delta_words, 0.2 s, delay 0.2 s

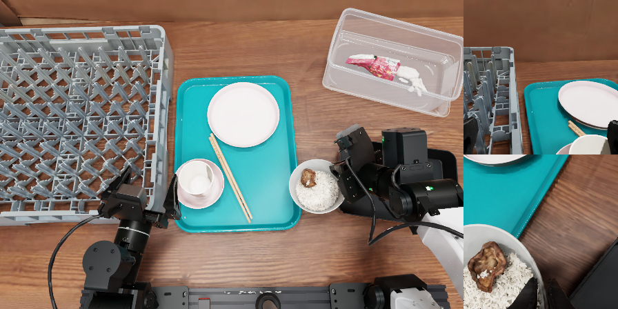R 208 680 206, -36 82 44, 85 10 52, 6. L -171 614 173, 20 8 98, 98 -5 -20, 88. Camera 788, -2 94 33, 100 2 0

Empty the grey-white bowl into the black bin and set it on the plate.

R right 56 up 25 away 17 tipaway 3 cw 5 tipright 8 close 6 L right 0
